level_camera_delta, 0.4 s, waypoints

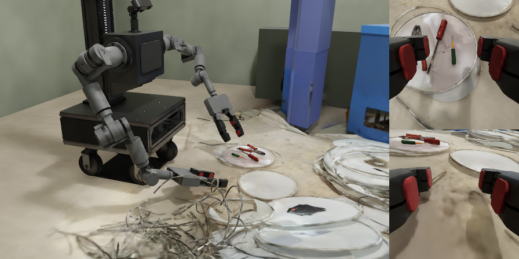R 127 917 1715, 82 33 46, 51 -8 -85, 106. L 249 806 2077, 42 79 -45, -76 3 -65, 106. Camera 952, 0 34 94, 100 0 0

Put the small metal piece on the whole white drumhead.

R481501490500499498499 L497498494500500499500
